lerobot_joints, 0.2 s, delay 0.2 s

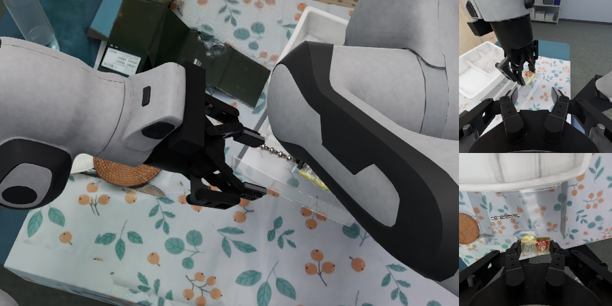R joints 24 -4 1 -132 8 121 -10, 418 -32 236, -15 7 -99, -26 -97 -2, 49. L joints 107 83 -103 -166 59 143 -23, 362 56 307, 25 -75 -62, -95 -31 0, 62. Camera 111 6 862, 42 14 -90, 31 -95 0
{"right_j1.pos": 24.1, "right_j2.pos": -4.2, "right_j3.pos": 0.7, "right_j4.pos": -132.3, "right_j5.pos": 8.2, "right_j6.pos": 121.3, "right_j7.pos": -10.2, "right_grip.pos": 57, "left_j1.pos": 107.4, "left_j2.pos": 83.2, "left_j3.pos": -102.8, "left_j4.pos": -165.7, "left_j5.pos": 58.8, "left_j6.pos": 143.4, "left_j7.pos": -22.9, "left_grip.pos": 73}

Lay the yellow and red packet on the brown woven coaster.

{"right_j1.pos": 24.8, "right_j2.pos": -11.6, "right_j3.pos": -1.6, "right_j4.pos": -138.1, "right_j5.pos": 20.5, "right_j6.pos": 124.0, "right_j7.pos": -34.5, "right_grip.pos": 10, "left_j1.pos": 107.4, "left_j2.pos": 83.2, "left_j3.pos": -102.8, "left_j4.pos": -165.7, "left_j5.pos": 58.8, "left_j6.pos": 143.4, "left_j7.pos": -22.9, "left_grip.pos": 73}
